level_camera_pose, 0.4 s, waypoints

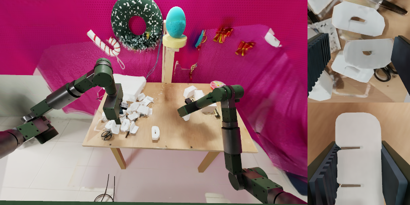R 172 565 478, -21 87 45, 90 -1 44, 28. L -170 518 404, 0 100 0, 0 0 -100, 56. Base. Head 0 46. Camera 608, 0 72 70, 100 0 0
R543641370479587545590499544028 L458630351500600500500500400056 B500500500 E500500

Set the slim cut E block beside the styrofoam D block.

R542634369478586546589499545024
